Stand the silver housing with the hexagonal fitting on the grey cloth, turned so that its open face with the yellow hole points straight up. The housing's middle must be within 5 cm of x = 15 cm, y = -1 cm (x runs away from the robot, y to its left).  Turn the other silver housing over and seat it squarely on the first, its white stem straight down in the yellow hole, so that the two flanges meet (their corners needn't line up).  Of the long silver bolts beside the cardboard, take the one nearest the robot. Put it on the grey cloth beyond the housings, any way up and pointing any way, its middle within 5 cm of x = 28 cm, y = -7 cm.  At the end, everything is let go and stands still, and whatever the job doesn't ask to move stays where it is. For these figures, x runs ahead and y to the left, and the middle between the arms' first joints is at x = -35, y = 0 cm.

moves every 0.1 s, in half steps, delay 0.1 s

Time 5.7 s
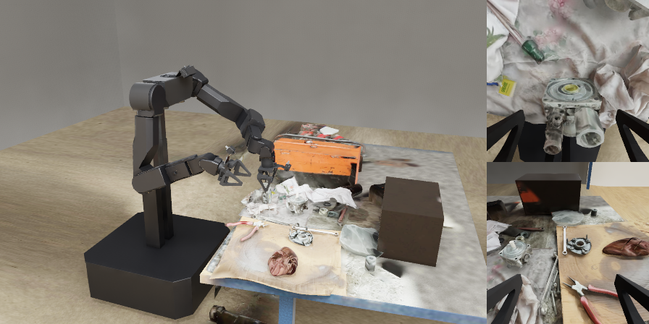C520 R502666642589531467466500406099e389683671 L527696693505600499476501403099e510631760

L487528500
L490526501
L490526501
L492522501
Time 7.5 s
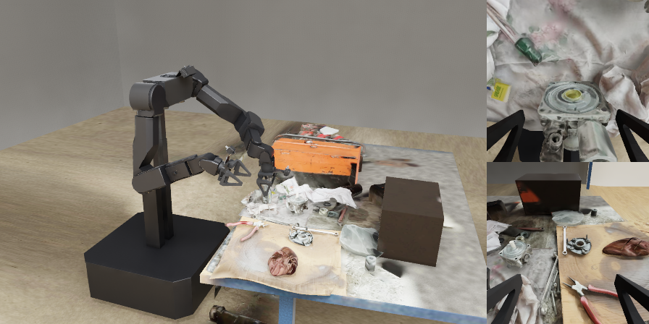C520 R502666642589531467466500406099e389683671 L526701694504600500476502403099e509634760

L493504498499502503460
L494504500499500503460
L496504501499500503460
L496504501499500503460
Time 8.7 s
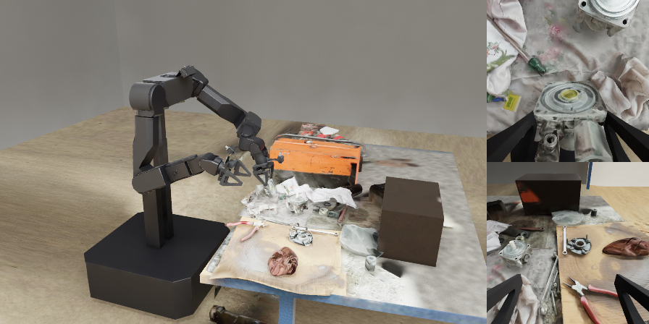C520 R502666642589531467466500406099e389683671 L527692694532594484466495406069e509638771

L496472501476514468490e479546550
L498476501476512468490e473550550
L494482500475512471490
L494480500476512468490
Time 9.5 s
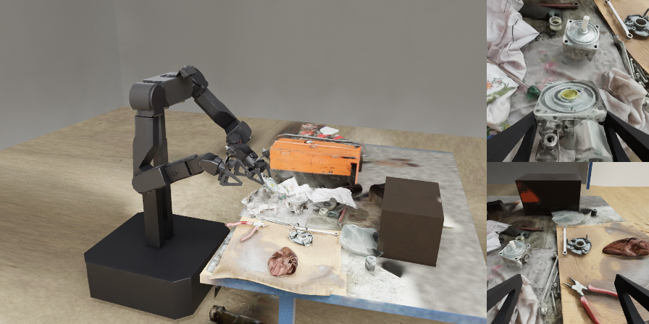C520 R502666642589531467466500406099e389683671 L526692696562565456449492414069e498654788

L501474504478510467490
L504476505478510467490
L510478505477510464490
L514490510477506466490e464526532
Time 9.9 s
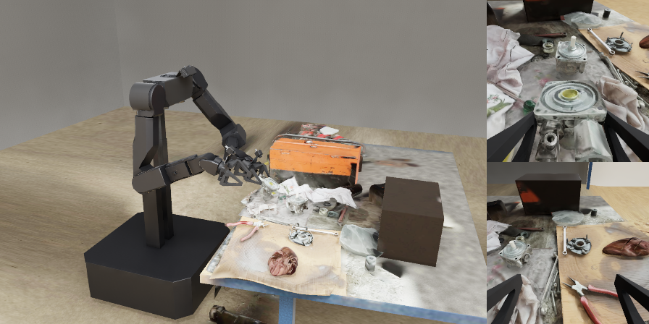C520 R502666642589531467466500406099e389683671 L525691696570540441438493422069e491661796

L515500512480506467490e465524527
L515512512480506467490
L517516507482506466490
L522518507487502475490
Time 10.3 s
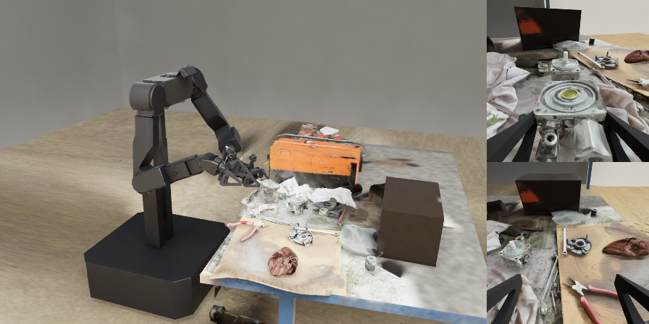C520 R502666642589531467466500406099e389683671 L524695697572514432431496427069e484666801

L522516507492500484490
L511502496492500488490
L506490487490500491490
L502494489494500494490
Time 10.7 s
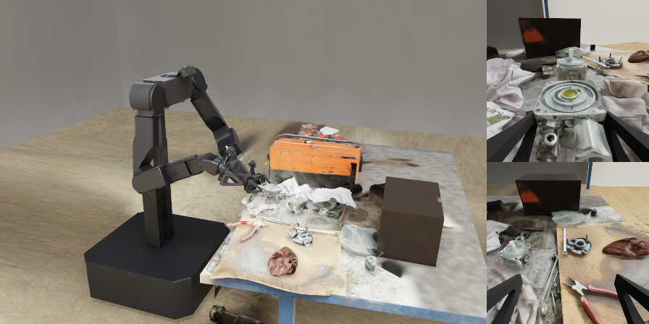C520 R502666642589531467466500406099e389683671 L526701700572504431431501428069e482667801

L504498492
L504504494
L502506493
L502510495
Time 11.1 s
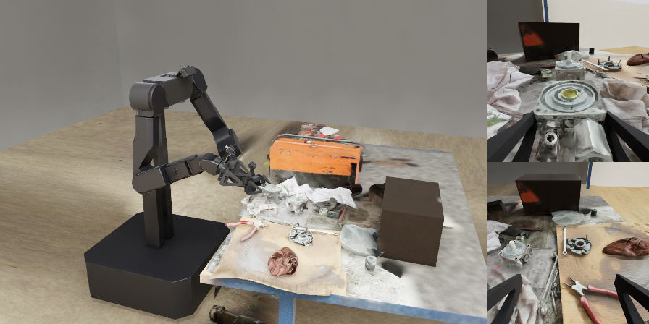C520 R502666642589531467466500406099e389683671 L527701699572501430430501428069e481668799

L501508497
L502508499
L502506499
L500506500
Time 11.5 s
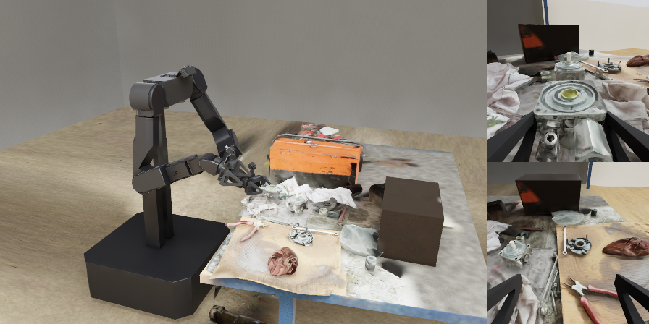C520 R502666642589531467466500406099e389683671 L527701698572499430430501428069e481668798

L500506500
L500506500
L500506500
L500506500
L500506500
L500506500
L501506502
L499504503
L499504503
L499504503
L499504503501500502531
L499504503501500502531
L499504503501500502528
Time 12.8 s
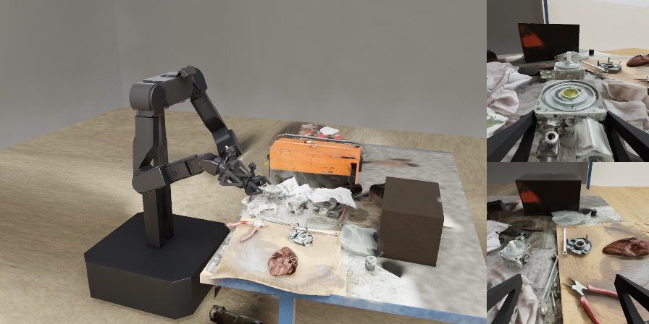C520 R502666642589531467466500406099e389683671 L527702698572500430430501428081e481668798

L499500503500500500508
hold
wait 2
L488462515507500508500
L480428528516500516500
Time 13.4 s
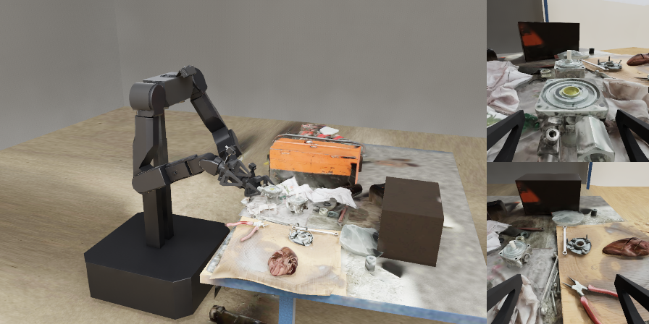C520 R502666642589531467466500406099e389683671 L527703698573505431431501427099e481668799

L473394533512506515500
L481402536513508519500
L491410535512506517500
L494420538514506516500e532450550
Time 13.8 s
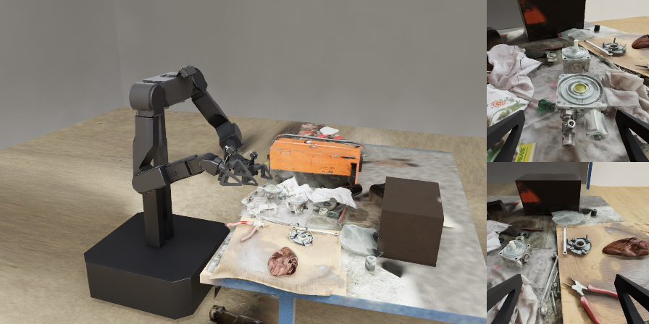C520 R502666642589531467466500406099e389683671 L524693707570528435432501427099e486661810

L493434541517506519500
L499432545517502517500
L508426546516502516500
L503430544517504517500
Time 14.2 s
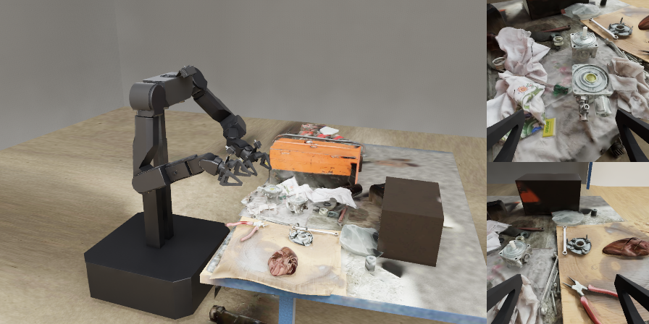C520 R502666642589531467466500406099e389683671 L523686717563551441431501428099e492652818

L499434545517502517500
L501436544517502517500
L500450523507504508500
L505464507
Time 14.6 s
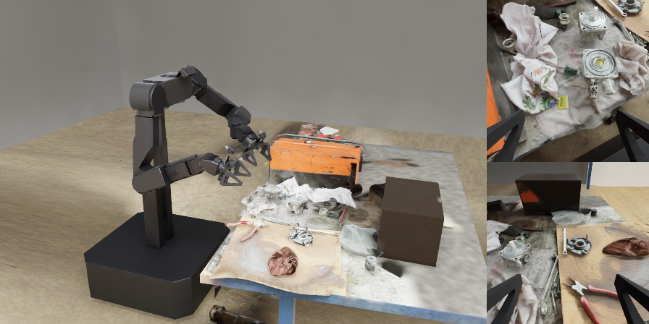C520 R502666642589531467466500406099e389683671 L523678726553568449431500428099e497641823

L497488497
L494494494
L494494494
L495494498
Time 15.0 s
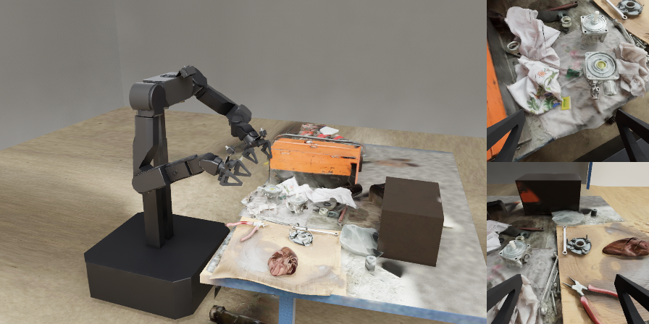C520 R502666642589531467466500406099e390683671 L524676726553568449431500428099e498640824

L497494499
L497494499
L496494499
L496494499
L495494498
L495494498
L495494498
L496494499
L495494498
L495494498
L497496499
L497496499
R507506502503500501500e506500500 L497496499
R528520507510502505500e527502499 L497496499
R557544516518506509500e557502499 L497496499
R592560538525504512500e589502500 L497496499
R610574561530504519500e611496503 L497496499
R619580573530504525500e626488502
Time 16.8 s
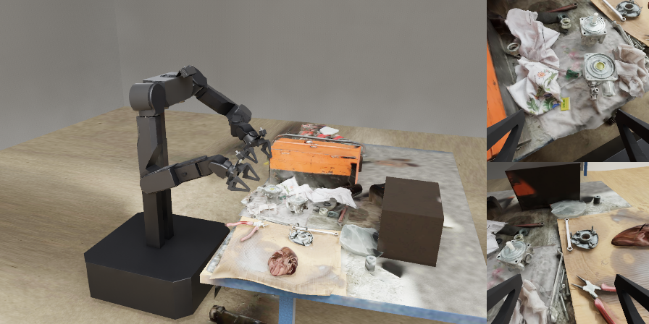C520 R513675644585541466459509409099e401682670 L523676726553567449430500428099e498640824

R622578588526502531500e637478503
R617570592520504533500e642466505
R605556593512506534500e640454506
R587544584505508532500e632446509
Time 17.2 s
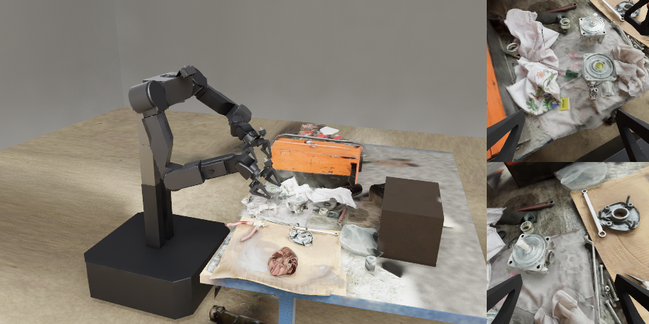C520 R535688659572562470451516414099e426678670 L523676726553567448430500428099e498640824

R571530570498508530500e618442509
R554520551495508527500e601442511
R540508535493508522500e582446511
R526504520493510515500e561456510
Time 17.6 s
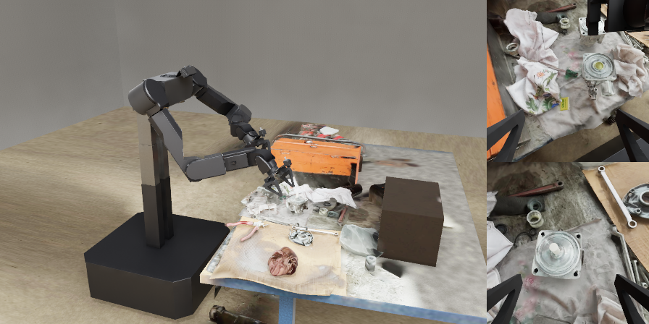C520 R547691670557574464442506419099e448667672 L523676726553567448430500428099e498640824

R515504514493506511500e539472508
R508504510498500505500e517486505
R503504508
R502502506
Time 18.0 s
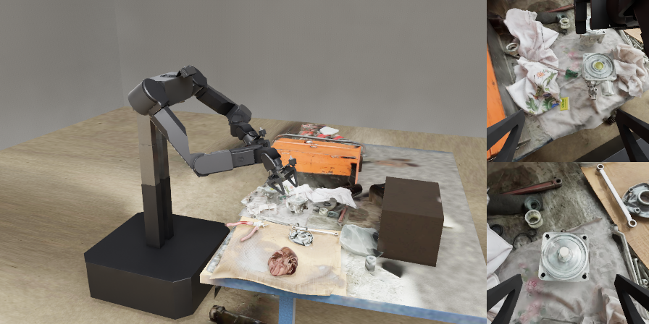C520 R550691672551576460438500421099e455662673 L523676726553567448430500428099e498640824

R501502504
R499502504
R499502504
R501502504
R501502504
R501502504
R499502504
R499502504
R501502504
R501502504
R499502504
R514522497
R527536493
R517534494
R514524493
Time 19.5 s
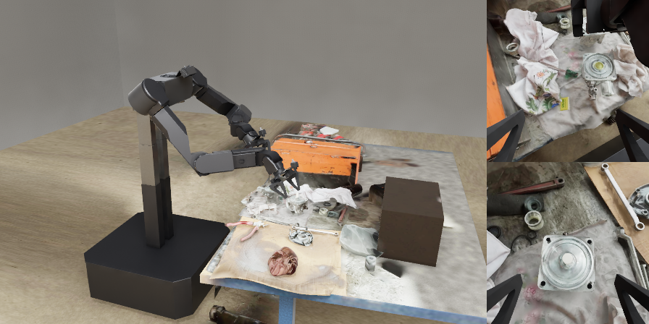C520 R553696671552575460439500421099e456661673 L523676726553567448430500428099e498640824

R518522491e521480495
R518524490e523476494
R513510489494500502500
R507512491
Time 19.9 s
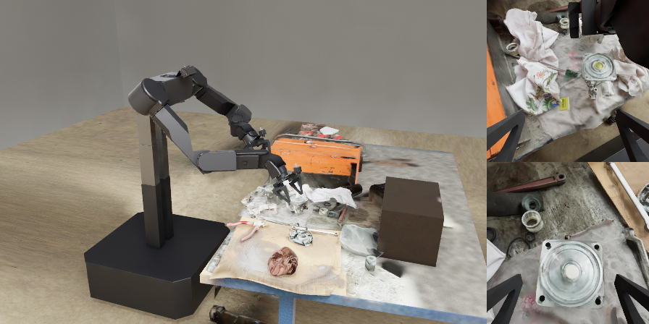C520 R556700669552576461439501421099e459659673 L523676726553567448430500428099e498640824

R506514494
R509514497
R513510500
R513508500e517482494
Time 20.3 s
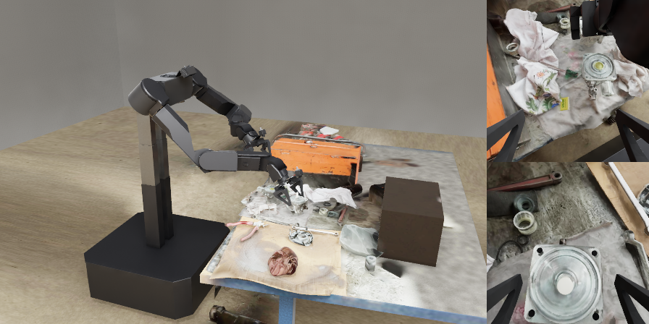C520 R557702667551576459439499421099e460658673 L523676726553567448430500428099e498640824

R511510500e517480494
R508502493
R501502491
R501502496
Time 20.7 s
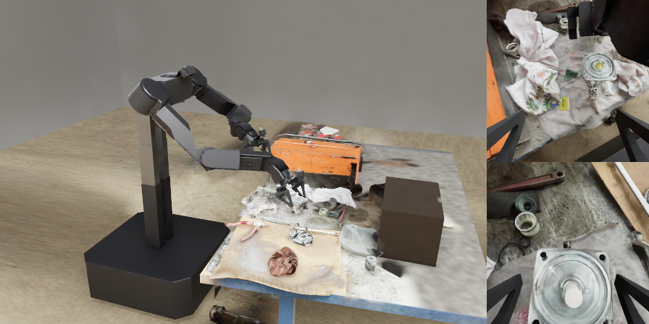C520 R559704668551576460438500421099e463655673 L523676726553567448430500428099e498640824

hold
hold
hold
hold
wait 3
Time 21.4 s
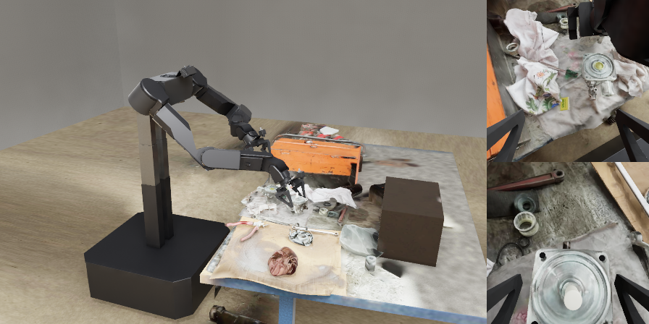C520 R559704667551576460439500421099e463655673 L523676726553567448430500428099e498640824

hold
hold
R499500498500500500460 L507498489488496508500
R499500498500500500460 L511496477474492517500
R497470499506498498460 L518496479474490516500
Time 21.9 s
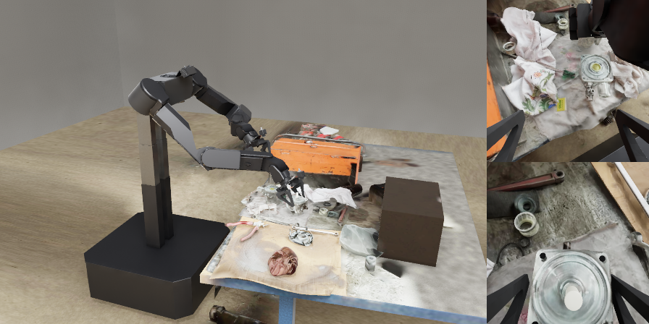C520 R559704667551576460439500421080e463655672 L523675725551566445431493428099e497640824

R494440502513496495460 L517504481477490514500
R500414500512496487460 L519506487479490514500
R515420501507496483460 L517506494488492508500
R520404510513492476490e491494461 L518508490485492512500
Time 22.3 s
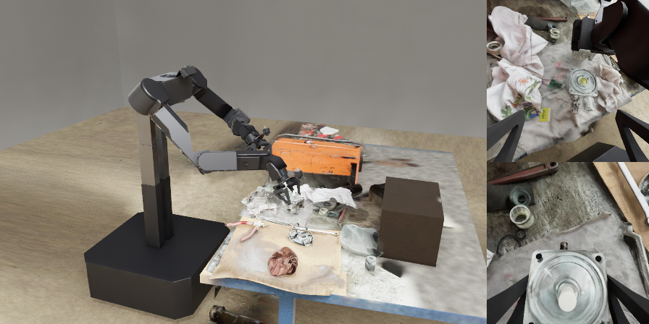C520 R555700666549581467439505421075e459657667 L524673720548561437435476428099e493645825

R508398516528490477490e479500452 L520504478475490519500
R511410500514492478490 L519508487484490514500
R506420494519496476490 L521508488483490512500
R496430508531492479490 L521504482474488517500
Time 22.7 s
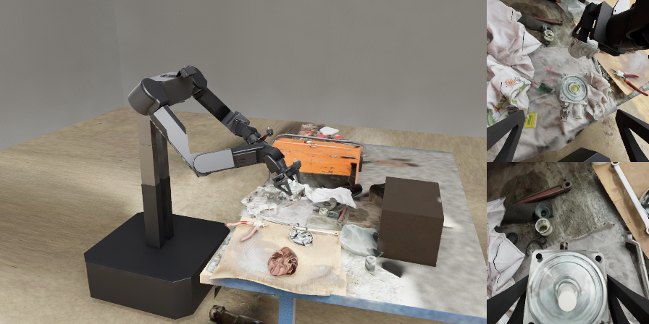C520 R555689667557580480443520420075e456657660 L526673716545556430440461430099e490650823

R493422509534490475490 L524508479469486521500e461552480
R490420497533492474490 L523508475469488521500
R491422493533494474490 L525510481470486523500
R489426498534494475490 L528508482472486523500
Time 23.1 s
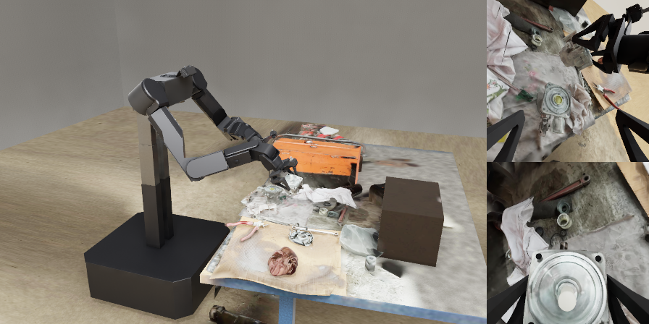C520 R552681669565576504452545425075e449661657 L528671711542545421450439438099e484657820

R489430498534494475490 L525510481470486523500
R489432498534494475490 L524514479470486523500
R487438494534494475490 L522518479471486525500
R488444491534494475490 L523518481470488523500
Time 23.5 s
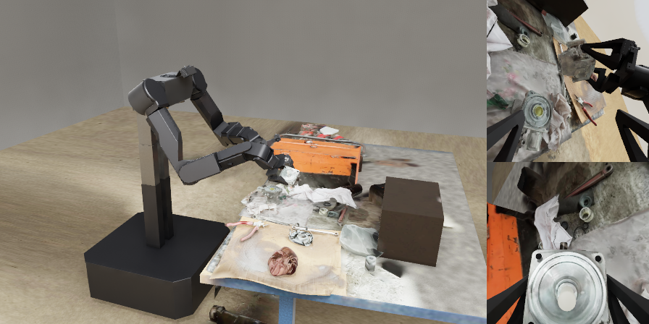C520 R549674671572564526462568437075e442665656 L531670705542532415463420452099e479664815

R488452491533494478490 L521518482472488523496
R488458491533496478490 L522522484473486524500e457540456
R489464493533496478490 L519520481471486525495e453540451
R490472495533494480490 L515524478469488528500
